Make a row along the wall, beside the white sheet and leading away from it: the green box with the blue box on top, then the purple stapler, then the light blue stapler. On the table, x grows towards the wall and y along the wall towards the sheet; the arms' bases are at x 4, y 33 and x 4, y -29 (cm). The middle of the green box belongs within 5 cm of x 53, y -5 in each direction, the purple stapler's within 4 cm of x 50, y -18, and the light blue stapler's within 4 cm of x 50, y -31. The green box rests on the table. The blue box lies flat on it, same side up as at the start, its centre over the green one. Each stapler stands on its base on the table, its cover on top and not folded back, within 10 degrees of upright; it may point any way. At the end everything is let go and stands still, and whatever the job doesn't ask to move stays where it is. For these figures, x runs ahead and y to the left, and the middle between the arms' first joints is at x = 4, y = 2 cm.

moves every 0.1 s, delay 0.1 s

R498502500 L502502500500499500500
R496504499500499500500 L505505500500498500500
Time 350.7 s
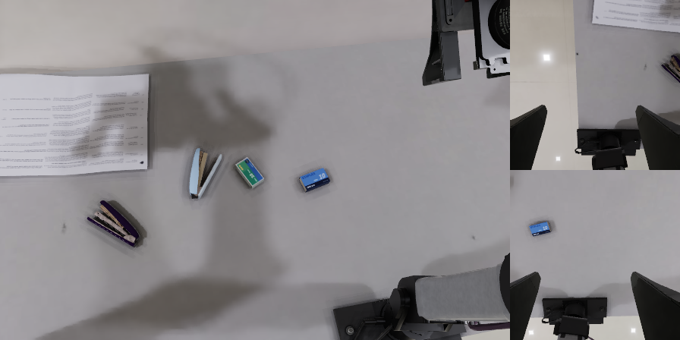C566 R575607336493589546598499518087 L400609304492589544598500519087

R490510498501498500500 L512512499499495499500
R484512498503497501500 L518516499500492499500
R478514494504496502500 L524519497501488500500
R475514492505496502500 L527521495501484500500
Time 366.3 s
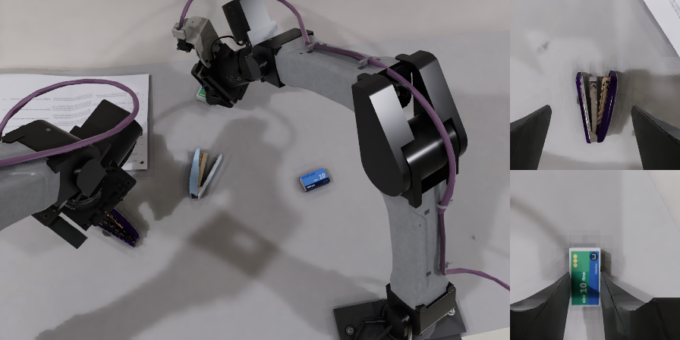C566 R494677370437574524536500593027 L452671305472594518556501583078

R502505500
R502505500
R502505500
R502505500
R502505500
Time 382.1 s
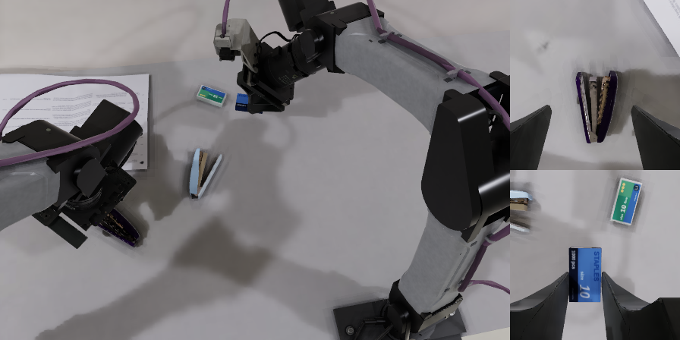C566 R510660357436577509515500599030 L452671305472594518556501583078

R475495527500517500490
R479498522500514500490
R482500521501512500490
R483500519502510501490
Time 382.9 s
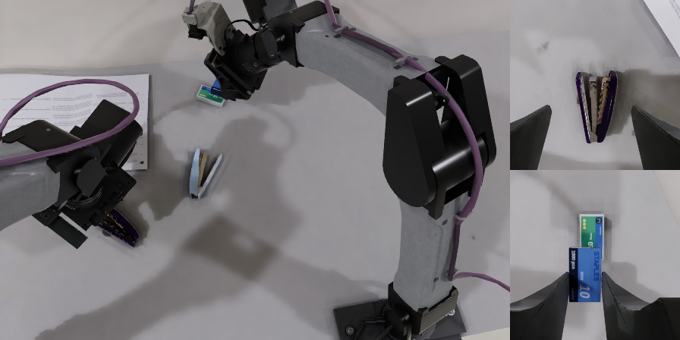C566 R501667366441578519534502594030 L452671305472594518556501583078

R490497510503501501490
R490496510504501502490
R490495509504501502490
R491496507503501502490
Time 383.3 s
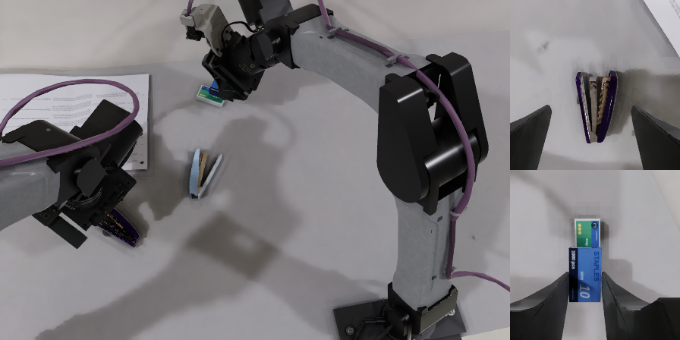C566 R500668368441578521534501594030 L452671305472594518556501583078

R493497505
R494496504
R494495504
R494494504
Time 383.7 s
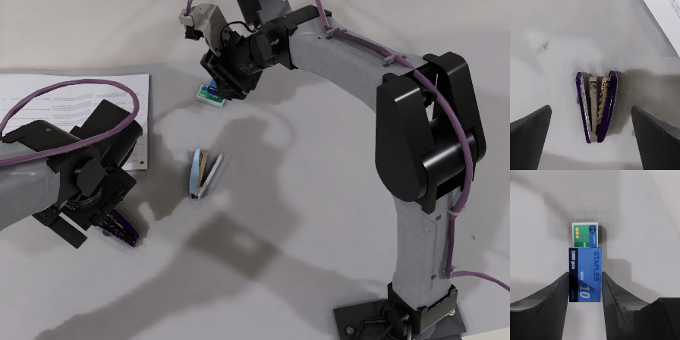C566 R499669368441578521535501594030 L452671305472594518556501583078

R494494504
R494493504
R494493504
R495494504
R495494504
R495494504
R496494504
R496494504
R496494504
R496494504
R496494504
R496494504
R497495503
R498497502
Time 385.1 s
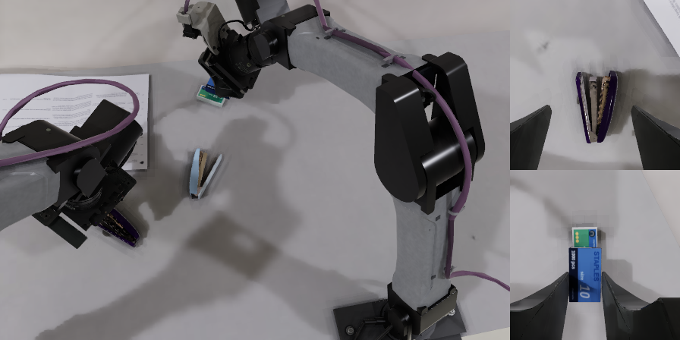C566 R498668369440577522535500594030 L452671305472594518556501583078

R499498502
R499498502
R499498502
R499498501
R499498501
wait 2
R495500501 L501504501
R491503501 L501509501
R490508501 L502516500
R491511500 L500521497
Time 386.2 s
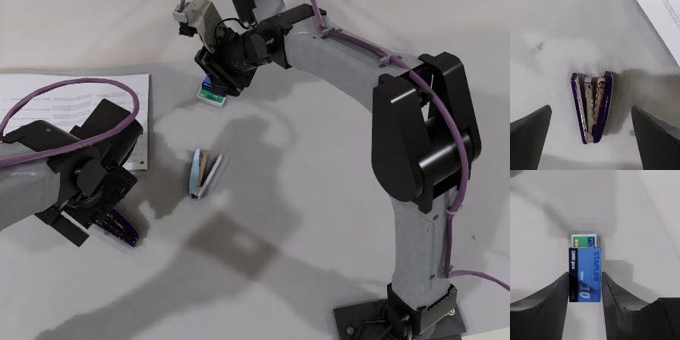C566 R495668369439576523534500594030 L452672306473594520556499583078

R494510500 L500520496497500502500
R497510500 L500515496
R499508501 L500512497
R501510500 L499511498
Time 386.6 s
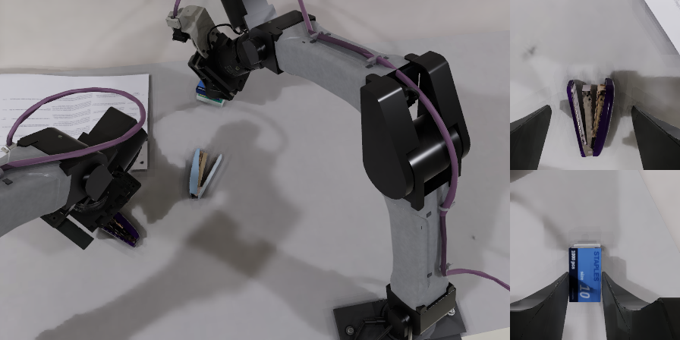C566 R493671370439576523535499594030 L453677306472594519557501582078

R503512497 L499510498
R504514496 L499507497
R505517494498500498490 L499505497
R506517493497500497490 L499504498
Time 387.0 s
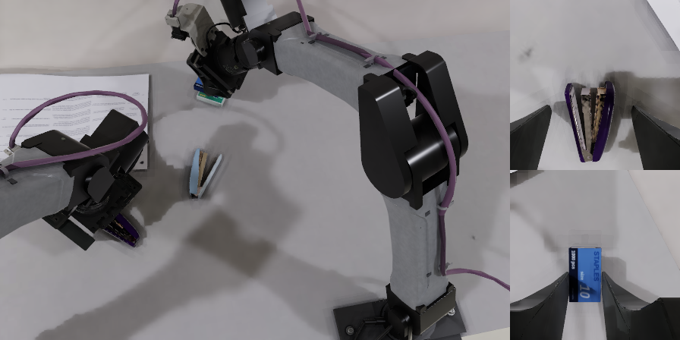C566 R493671371438575525535498594030 L453678306472594518557501582078

R506514492496500497490 L499504498
R506512492497500498490 L499504497
R505510492497500498490 L499504498
R505510492497500498490 L499504497
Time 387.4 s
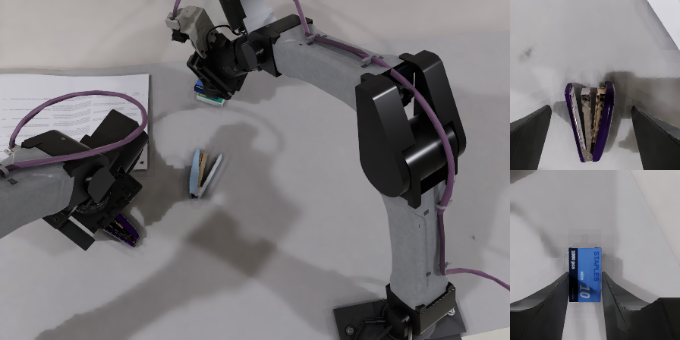C566 R493673371439575524535498594030 L453678306472594518557501582078

R505509493497500498490 L499504498
R505509493497500498490 L499504498
R505509493497500498490 L499504498
R505509493497500498490 L499504498
R505509493497500498490 L499504498
R505509493497500498490 L499503498
R504507494 L499502498
R502504497 L499502498
R502504497 L499502498
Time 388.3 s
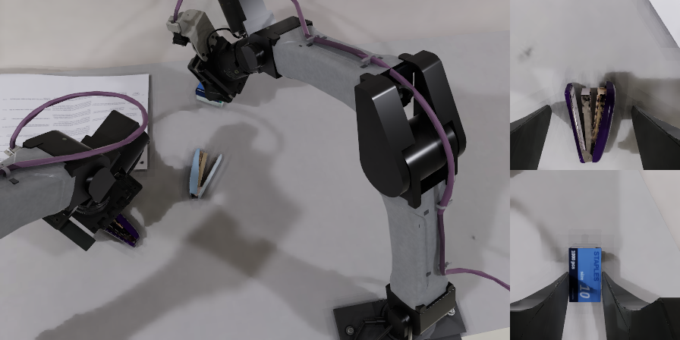C566 R493674370439576523535499594030 L453678306472594518556501583078

R502504497 L499502498
R502504497 L499502498
R502504497 L499502498
R502504497 L499502498
R502504497 L499502498
R502504497 L499502498
R502504497 L499502498
R502504497 L499502498
R502504497 L499502498
R502503497 L499502498
R502504497499500499540 L499502498500501500460
R502503497499500499540 L499502498499501500460
R501501499500500500540 L498502497499501501460
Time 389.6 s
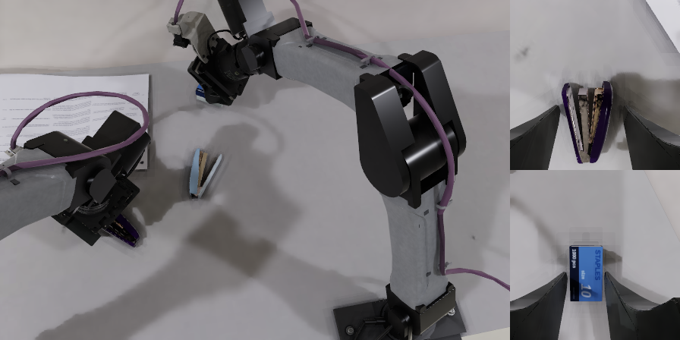C566 R495677368442579520535502594068 L453679306472594520556499583039

R496491507503500502511 L497502496498501501461
R495490508504500502507 L497502496498501501469
R495490508504500502500 L497502496498501501476
R495490508504500502500 L497502496498501501476
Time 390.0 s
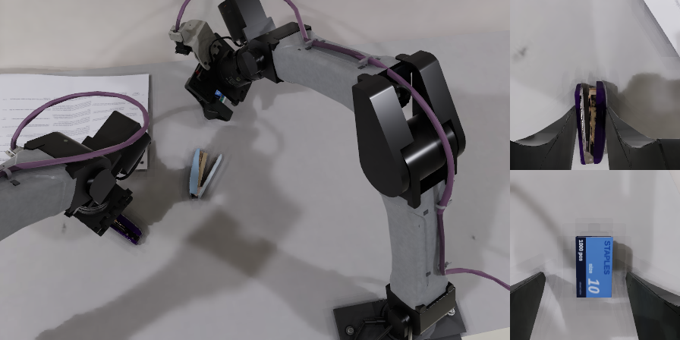C566 R495677367442579520535502594078 L453679306472594520556499583025

R495490508504500502500 L497502496498501501476
R495490508504500502500 L497502496
R495490508504500503500 L497502496
R496490507503500503500 L497502496
R497491505 L497502496
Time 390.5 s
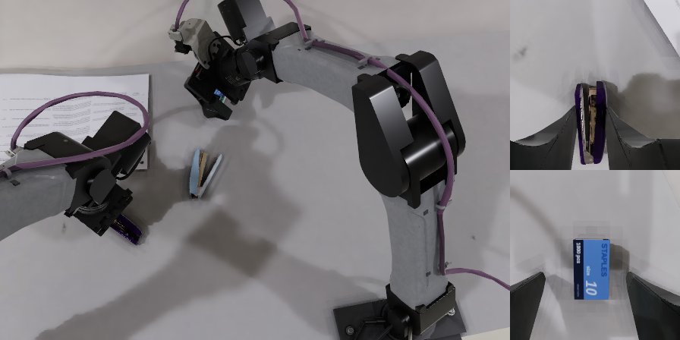C566 R495677368441578522535500594078 L453679306472594520556499583025

R497492504 L497502496
R497492504 L497502496
R497492504 L497502496
R497492504 L497502496
R498492504 L497502496
R498492504 L497502496
R497492504 L497502496
R497492504 L497502496
R497492504 L497502496
R497492504 L497502496
R497492504 L497502496
R497492504 L497502496
R498493503 L497502496
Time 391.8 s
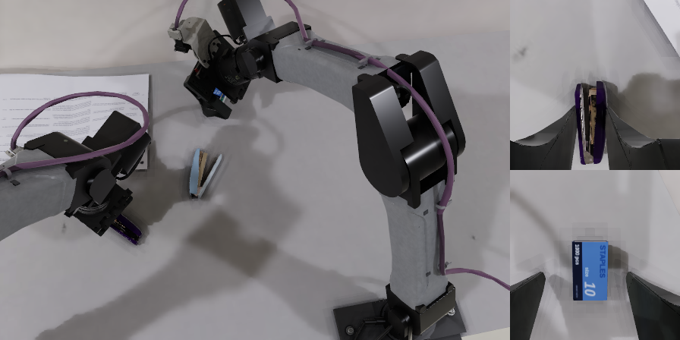C566 R494676369441578522535500594078 L453679306472594520556499583025

R499495502 L497502496
R499496501 L497502496
R499496501 L497502496
R499496501 L497502496
R499496501 L497502496
R499496501 L497502496
R499496501 L497502496
R500496501 L497502496
R500496501 L497502496
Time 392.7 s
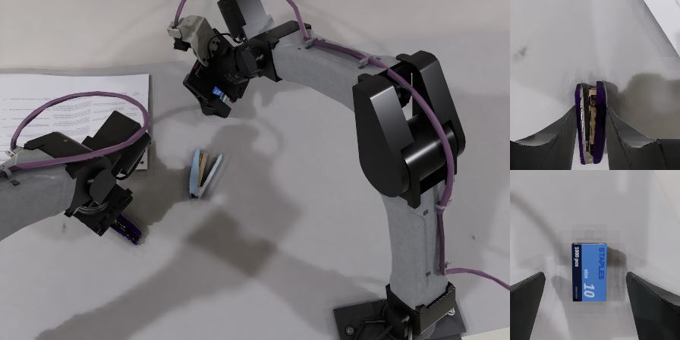C566 R494676369440577522535500594078 L453679306472594520556499583025

R499495502 L497499496
R498493503 L497495496
R497486506 L498485498
R497483506 L499475499
R498477504 L506461507502502498490
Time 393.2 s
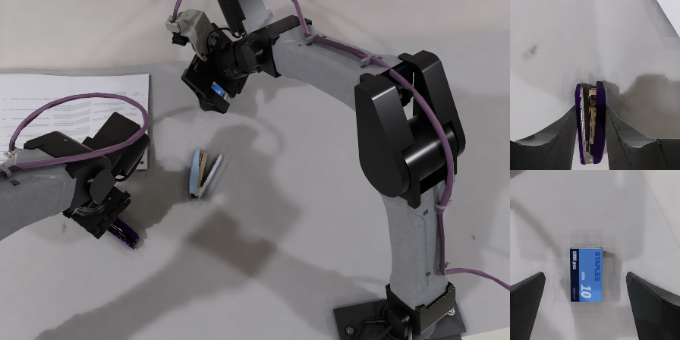C566 R493671371440576523535499594078 L451678303469594514556506583025

R500474502 L515449518506503494490
R504471496497502501500 L528443526509505490490
R506467491497503503500 L537443528509508487490
R508468485495505506500 L543452528508510485490
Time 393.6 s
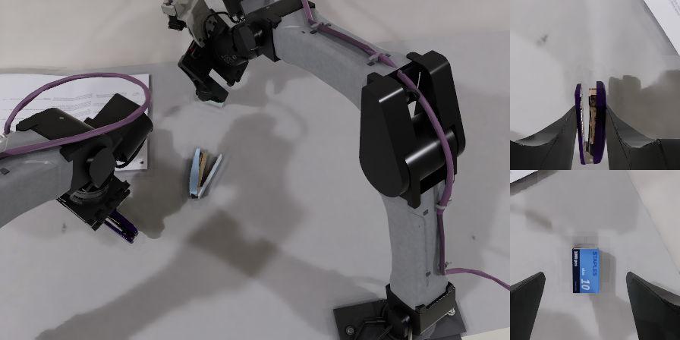C566 R493666369441578520536503593078 L456666307472595517558503581025

R508465482496506508500 L545462526507511485490
R511471477494507508500 L544471523505511486490
R512482475491508509500 L544476520503512486490
R512489473488510510500 L544476521503512486490
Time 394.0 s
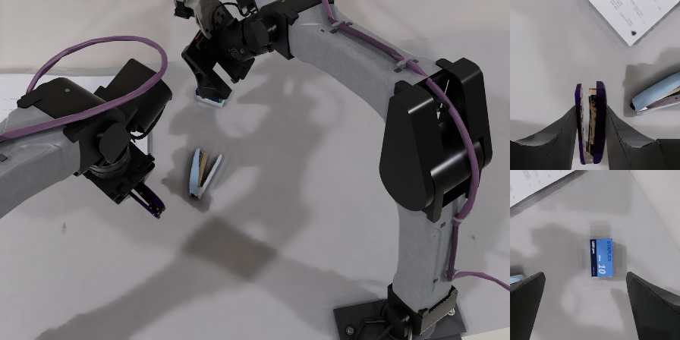C566 R494656365435573522541509591078 L468658315485596524565491575025

R512491472487510510500 L545474522503512485490
R513489467485512512494 L545474522504512485490
R513486463484513514494 L545474522504513485490
R513485460482514515494 L538476518504511487490
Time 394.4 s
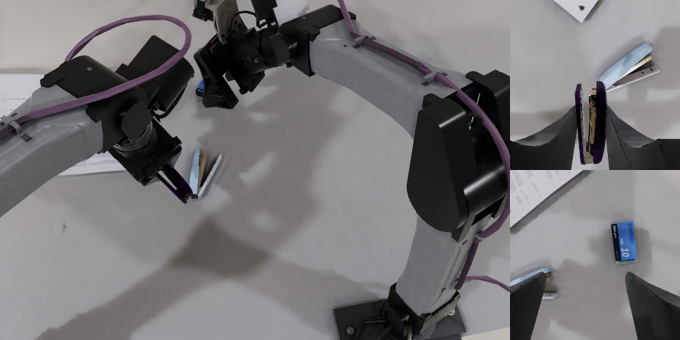C566 R498653355428566521550528582073 L481654322499596527571482568025

R513485459481515515500 L530478514504509489490
R513487458480515515500 L520481509503506491490
R513489458480516516500 L514483507503505493490
R513490459479516516495 L511484506503504494490
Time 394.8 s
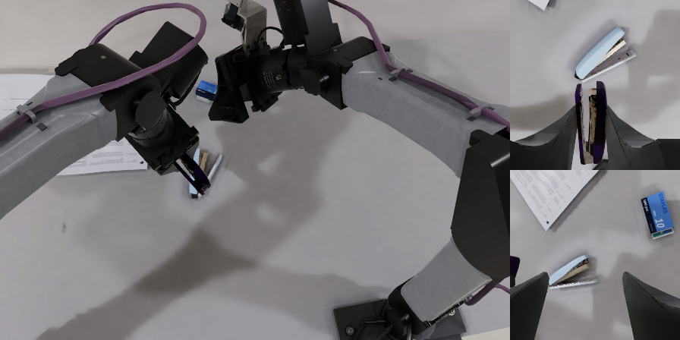C566 R501648344421556523554548569070 L485653323504596527573479565025

R514491458478515515495 L510484507503503495490
R514491459478515515495 L510484507504503495490
R514491460478515515500 L510484507504503495490
R514492460478516515500 L509484506503503495490
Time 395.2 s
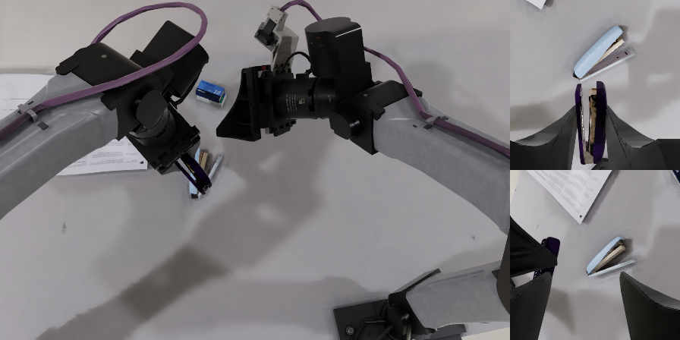C566 R504645333416548526554566553064 L486653323504596527573479565025

R514493461478516515500 L509484506503503495490
R514494462478516515500 L509484506503503495490
R513495463478515515500 L508484506503503495490
R512497465478515514494 L508485506503503495490
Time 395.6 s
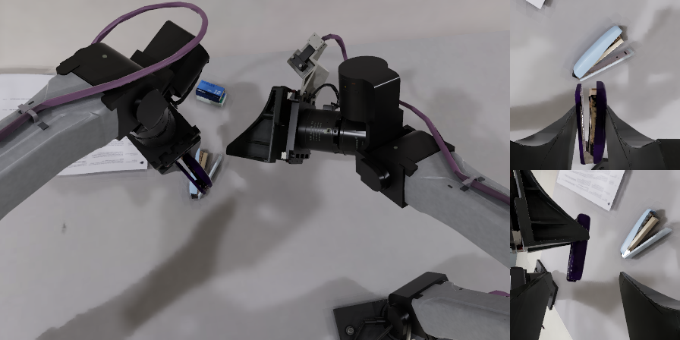C566 R509639320412536532545584530063 L486653323504596527573478565025

R512498468479515513494 L508485506503503495490
R508502480484512508500 L508485506503503495490
R504505486486511506500 L508484506503502495490
R502510488487511506500 L508485506503502495490
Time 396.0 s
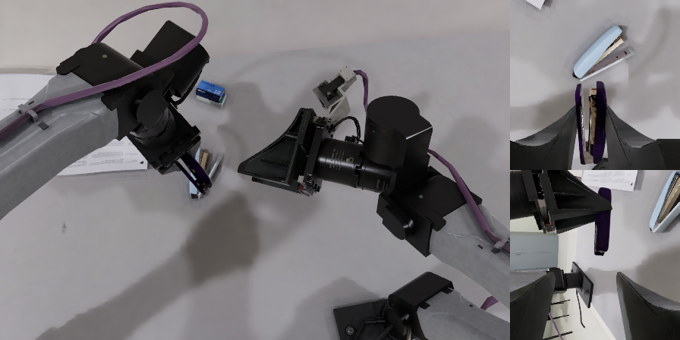C566 R511636312411530535537592513059 L486652324505596527573478564025

R498515490489510505500 L506487505503502496490
R495517496491509503500 L505489504503502496490
R496518501492508500500 L505489504503502496490
R497521504494507498500 L505489503502502497490
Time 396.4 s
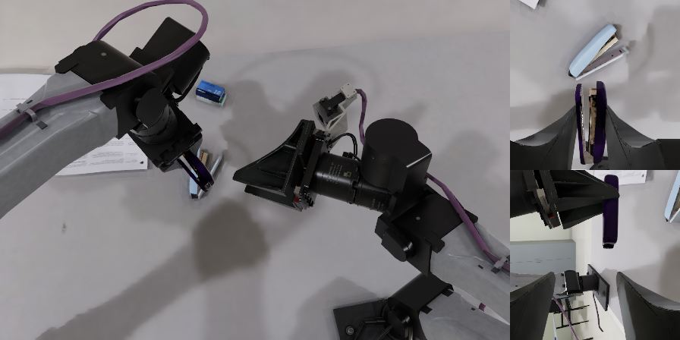C566 R508636310411527537531595507059 L487652324506596528573476564025

R498522505495505497500 L504489502502501497490
R497523505496504497500 L504489503502501497490
R498522504497504497500 L504489503502501497490
R499521502497503496500 L504489503502501497490
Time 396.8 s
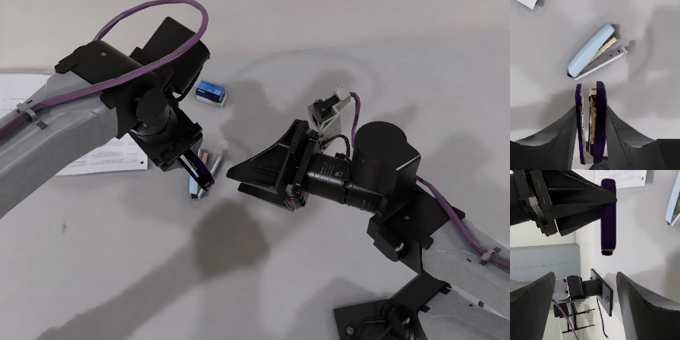C566 R506639311411527538530595504059 L487652324506596528573476564025

R499520502497503496500 L504489502502501497490
R499520503498503496500 L504489502502501497490
R500518502498503497500 L503490502502501497490
R502517501498503496500 L503490502502501497490
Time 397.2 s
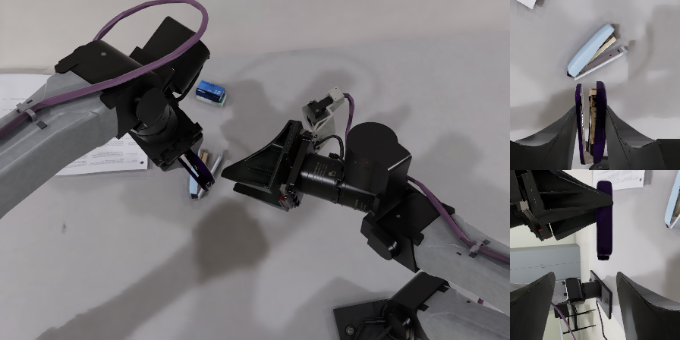C566 R505640312412527538531595504059 L487652324507596528573476564025

R503516500497503496500 L503490502502501497490
R503515500498503496500 L503490503502501498490
R503515500498502497500 L503490503502501498490
R504515500498502497500 L502491503
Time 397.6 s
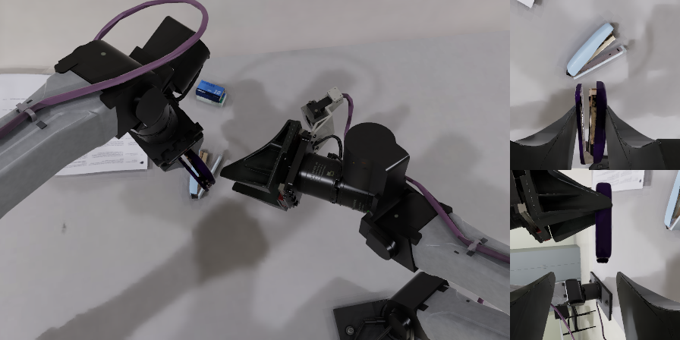C566 R505640312412527539531595504059 L487651325508595529573475563025

R504516500498502496500 L501493501
R504516500498502496500 L501493501
R504515500498503496500 L501493501
R504516500498502496500 L501493501
R504515500498502496500 L501493501
R504515499498502496500 L501493501
R504515500498502496500 L501493501
R504515500498502497500 L501494501
R504515499498502497500 L501494501
R504516500498502496500 L501494501
R504516500498503496500 L501494501
R504515500498502496500 L501494501
R504515500498502496500 L501494501
R504515499498502496500 L501494501
R504515500498502496500 L501494501
R504515500498502496500 L500495500
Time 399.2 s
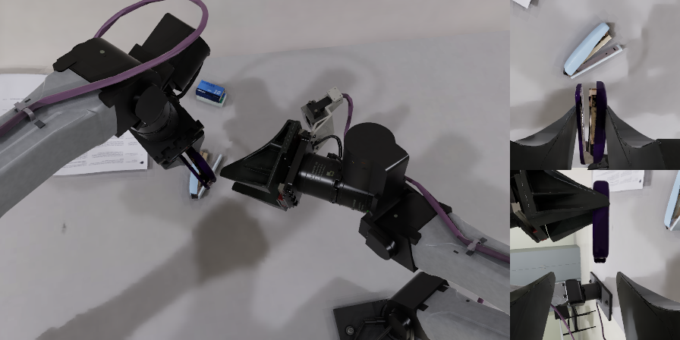C566 R505640312412527539531595504059 L488651325508595529573474563025

R504515500498502497500 L500496500
R504515500498502497500 L500496500
R504515500498502496500 L500496500
R504515500498503496500 L499497500
R504515500498503496500 L499497499
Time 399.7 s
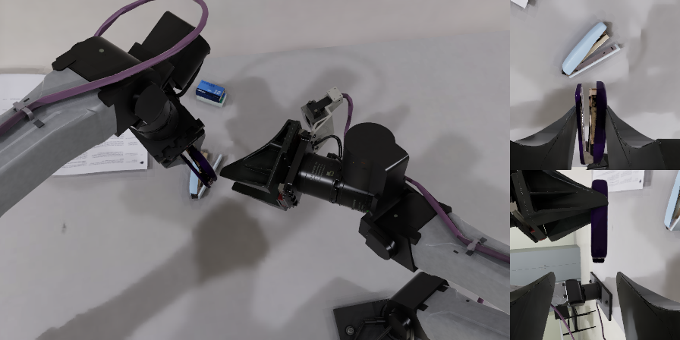C566 R504640312412526539530595504059 L488650325509595530573474563025

R504515500498502496500 L499497499
R500519501498502497500 L499499499
R497522503498502497500 L500501499
R492528505497502496500
R489532507496502496500
R486530508496503496500
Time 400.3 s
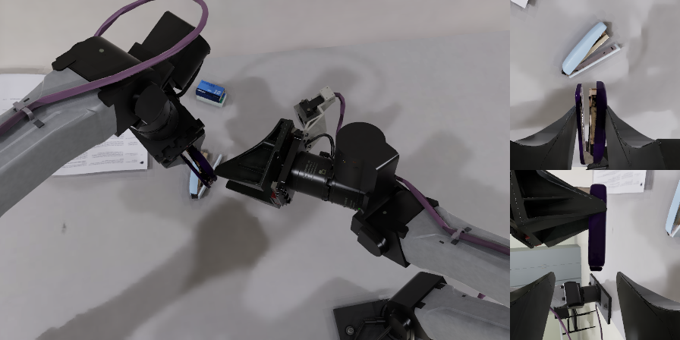C566 R501643314411526538530595505059 L488650325509595530573474563025

R485526509497503496500
R487518509498504497500
R489511511499504497500 L499501498
R493506509500504498460 L498501498
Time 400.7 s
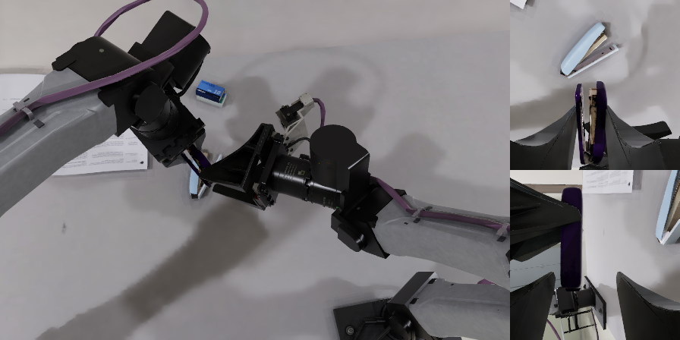C566 R496649316412529537532595501050 L488650325509595530573473562025

R497504507501503499460 L498501498
R499504505501503499460 L499501498
R503512504499503496481 L499500498
R503512504499504496483 L499500498
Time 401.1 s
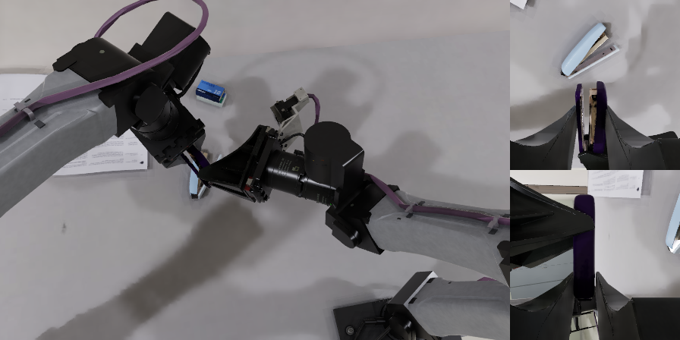C566 R495647316411527537530595503019 L488650325509595530573473562025

R503512504499504496483 L499500498
R503512504499504496483 L499500498
R503512504499503496490 L499499498499500500538
R503512504499503496490 L499499498499500501538
R503510504499503497490 L499499498499500500530
R502505502500502498490 L499498499
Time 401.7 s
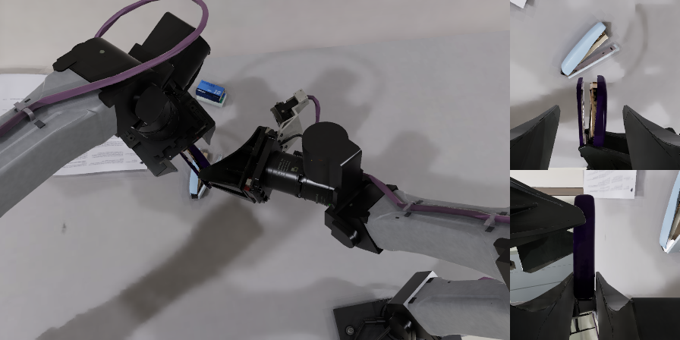C566 R495649317412529538532595501019 L488651325509595530573474562062

R502505502 L498494497
R502504501 L498490496
R502504501 L497478494
R502504501 L498465493
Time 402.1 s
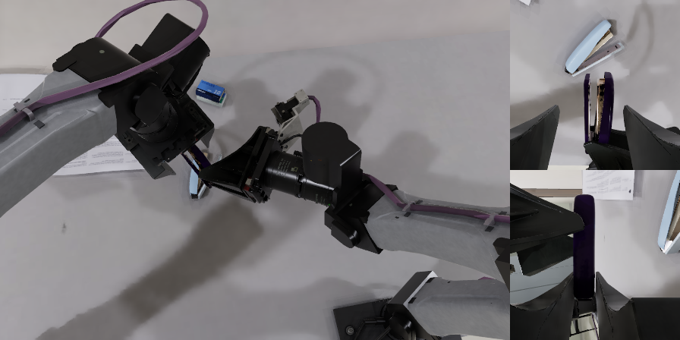C566 R495649317412529539532595501019 L487650323507596526574477563062

R503503503501501497490 L499457493504502499500
R504503505501501496490 L500455493506504499500
R507500511503501493490 L500467494506509502500
R509494516505500491490 L499480496507512504500
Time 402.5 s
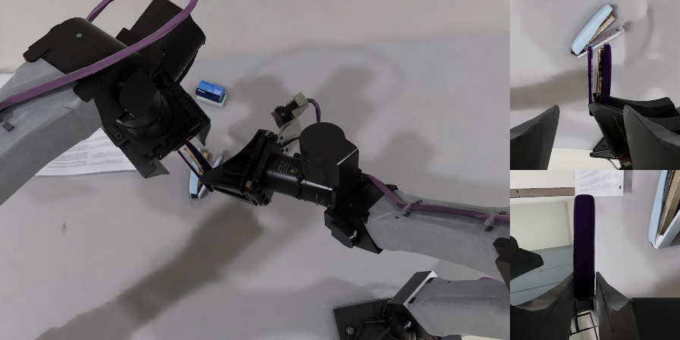C566 R496654317415538537540592496019 L487638319510595528577475559062

R513488523508499488490 L498497499508517507500
R514483526510497487490 L496508501509520510500
R514480527512496486490 L494517501509522512500
R515481528513494485490 L492523499508523514500
